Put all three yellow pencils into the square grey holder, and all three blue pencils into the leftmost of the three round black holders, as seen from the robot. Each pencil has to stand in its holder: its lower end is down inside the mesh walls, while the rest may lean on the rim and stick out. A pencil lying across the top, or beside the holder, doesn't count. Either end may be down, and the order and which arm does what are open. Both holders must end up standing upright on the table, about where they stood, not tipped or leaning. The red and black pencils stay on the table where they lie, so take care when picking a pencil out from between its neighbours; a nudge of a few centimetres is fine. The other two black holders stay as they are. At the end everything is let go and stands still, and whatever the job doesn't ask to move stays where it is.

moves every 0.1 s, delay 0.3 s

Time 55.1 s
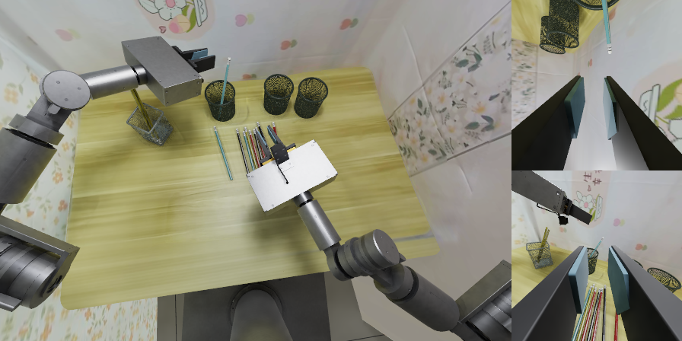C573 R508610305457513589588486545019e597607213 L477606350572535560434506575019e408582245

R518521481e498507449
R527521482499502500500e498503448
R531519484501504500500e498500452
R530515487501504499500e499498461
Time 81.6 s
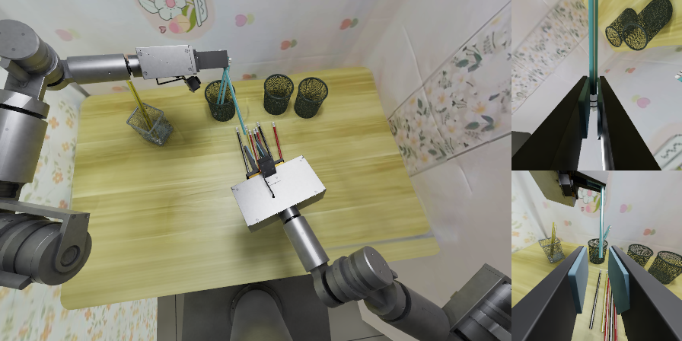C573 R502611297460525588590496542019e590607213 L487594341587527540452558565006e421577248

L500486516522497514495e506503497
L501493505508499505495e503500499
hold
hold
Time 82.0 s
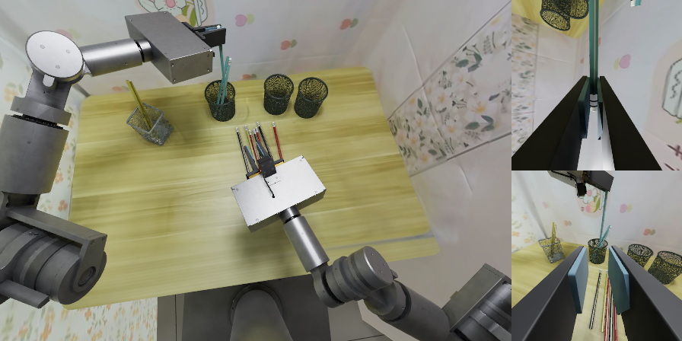C573 R502611297460525588590496542019e590607213 L485590353573530562434506575006e424579247

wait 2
L500506500
L500512500
L499515499
L499515499e485502501
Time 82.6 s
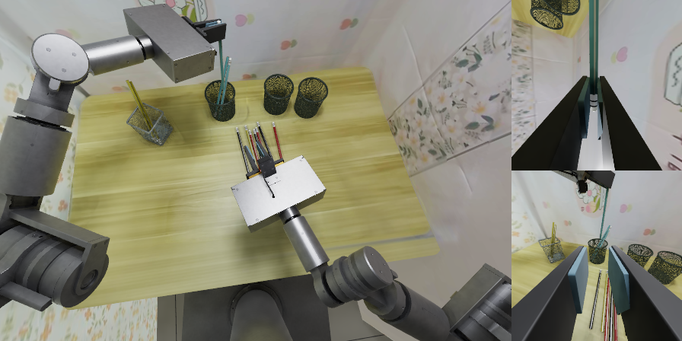C573 R502611297460525588590496542019e590607213 L485589354572529563434504575006e424580246

L499514499e483502502
L498516498
L499515498
L499515498
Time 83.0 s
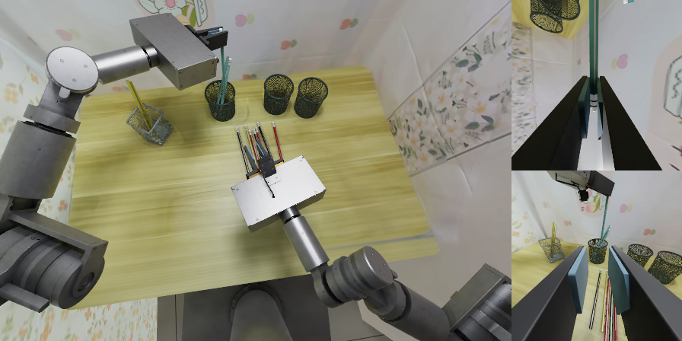C573 R502611297460525588590496542019e590607213 L486594353572529563434504575006e422581246

L499514499e491500502
L499514499e490499502
L498515498
L498515498
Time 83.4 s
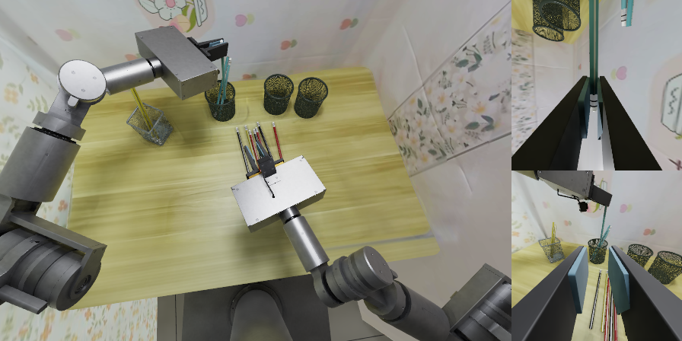C573 R502611297460525588590496542019e590607213 L486600353572529563434504575006e420582245

L499515499
L499515499
L499514499
L499514499e495497504
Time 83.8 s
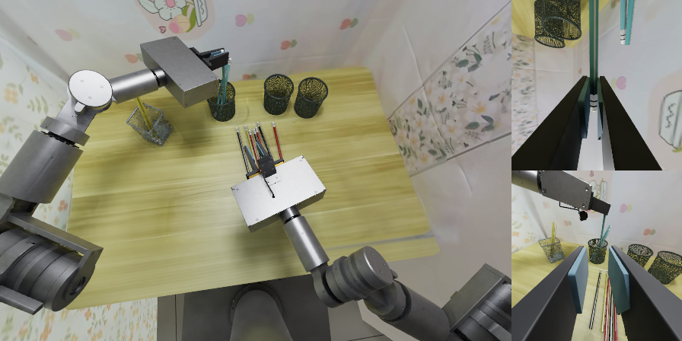C573 R502611297460525588590496542019e590607213 L486607352573529562434503575006e417582245

L499511499e494496504
L498510499
L499505500500501501515
L500501500500501500514
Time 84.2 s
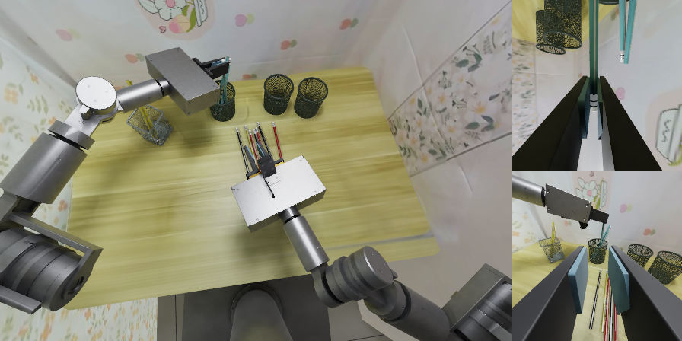C573 R502611297460525588590496542019e590607213 L485613351573529562434504575006e417582245

L500499500500500500508
hold
hold
hold
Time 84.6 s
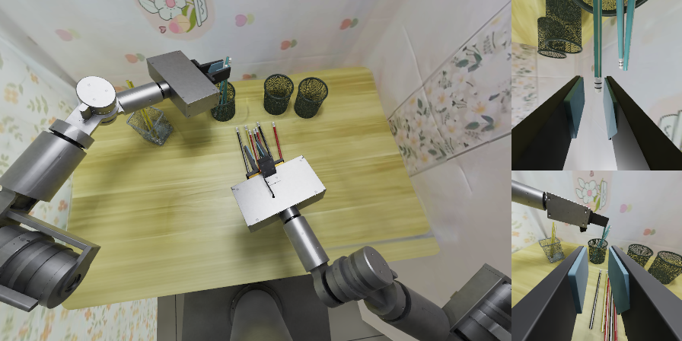C573 R502611297460525588590496542019e590607213 L485615351573530562435504576019e416581246

L495493497
L491488493
L487480490
L485474488
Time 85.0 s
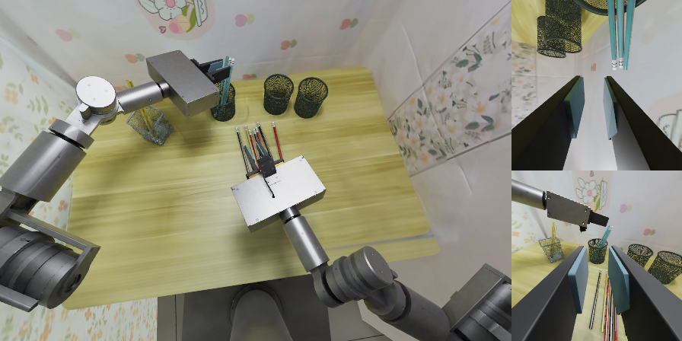C573 R502611297460525588590496542019e590607213 L484614351573530562434504575019e415582246

L491483493
L498496498
hold
hold
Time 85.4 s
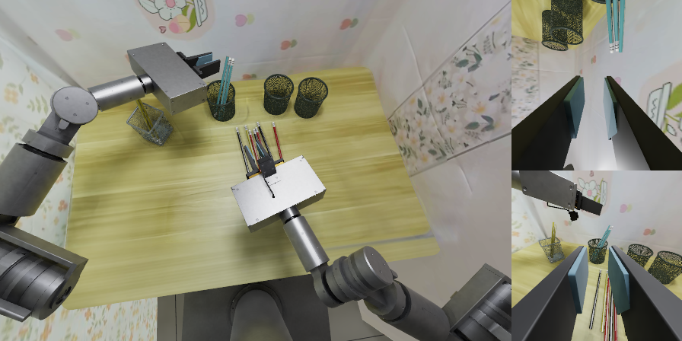C573 R502611297460525588590496542019e590607213 L479604347573529562434504575019e409587242

hold
L499500500498500499500e501500500
L496501501494499497500e504499501
L493499501489498494500e508497502
L492499499483498491500e513495504
L494499494479499488500e516493505
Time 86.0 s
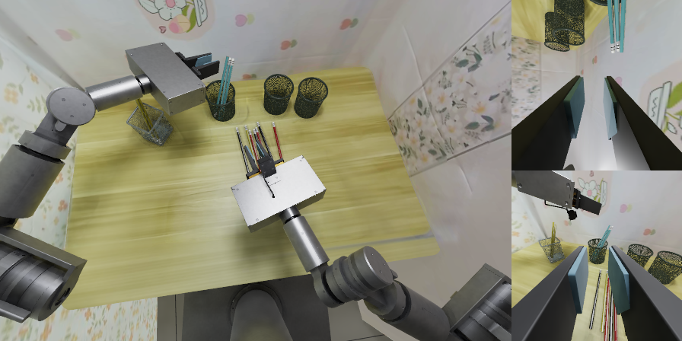C573 R502611297460525588590496542019e590607213 L479605346573531561435506575019e409587241

L499496488477500486500e519492505
L504495482476502484500e520492505
L509493477476503483500e520491504
L513490474478504484500e519492503
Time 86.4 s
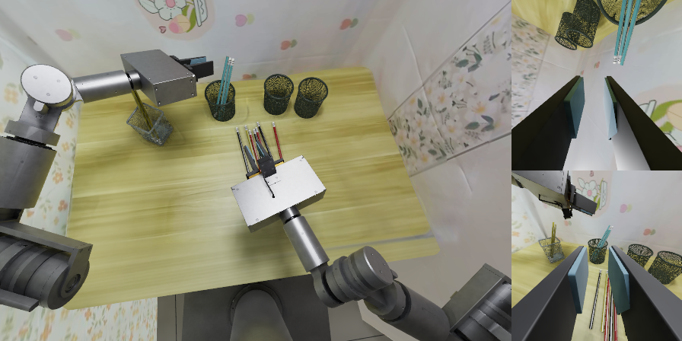C573 R502611297460525588590496542019e590607213 L477606343578535552438540567019e416584243

L514489474482506486500e517492503
L512490479486505489500e513493503
L508492487492503493500e509496501
L503496494497501497500e504498500
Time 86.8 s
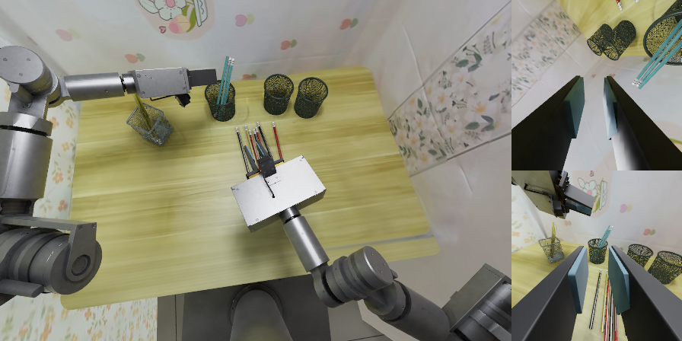C573 R502611297460525588590496542019e590607213 L481603333589530535455572553019e423582244

L501499499
hold
hold
hold
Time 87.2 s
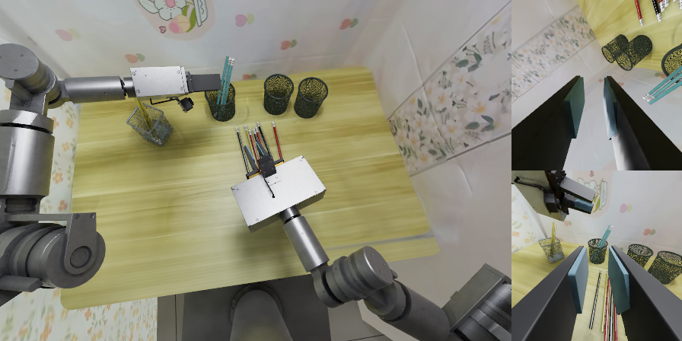C573 R502611297460525588590496542019e590607213 L483601330591527531460578549019e426580245

hold
R502507503498501498500e498499502
R507525511491505496500e491496505
R512546516482508493500e482493509
R512560511474509491500e474489511
R510567498469509491500e470487512
R504564483467507492500e470485512
